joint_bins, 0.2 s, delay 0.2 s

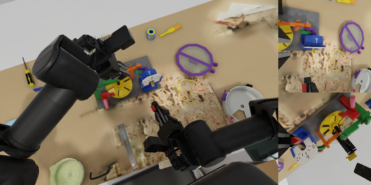R joints -29 -45 85 -134 -47 54 -88, 318 -111 119, 94 -5 -34, 25 -61 76, 12. L joints -65 24 -62 -101 7 64 -70, 465 -29 238, -3 -51 -86, -100 4 2, 18. Camera 167 39 822, 33 -14 -93, -38 -92 0

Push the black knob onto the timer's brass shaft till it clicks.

138 132 120 164 175 109 149 0 128 128 128 128 128 128 128 42
